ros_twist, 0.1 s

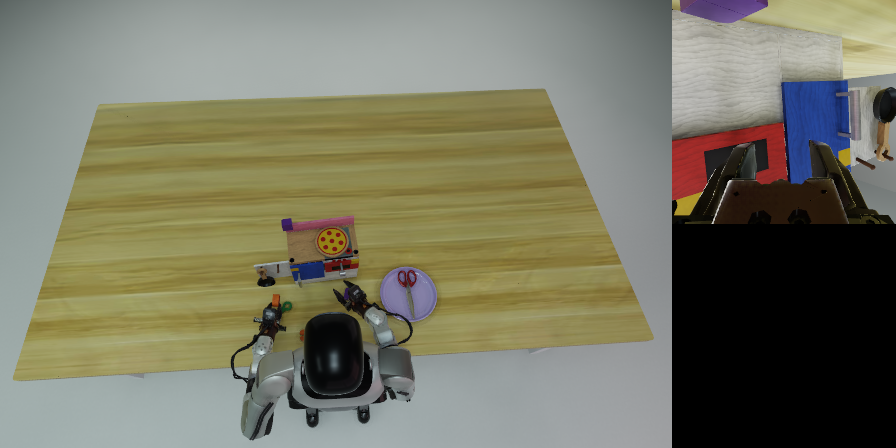R 277 -24 114, 74 63 -24, -63 77 7, 37. L 230 188 95, 90 -12 -41, 16 99 5, 19. Camera -110 -7 1299, 46 -1 -89, -4 -100 -1

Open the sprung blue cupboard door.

right_twist: {linear: {x: 0.014, y: 0.178, z: 0.009}, angular: {x: -0.02, y: -0.21, z: 0.51}}
right_gripper: {position: 0.038}
left_twist: {linear: {x: 0.003, y: -0.003, z: -0.003}, angular: {x: 0.00, y: 0.00, z: 0.00}}
left_gripper: {position: 0.000}
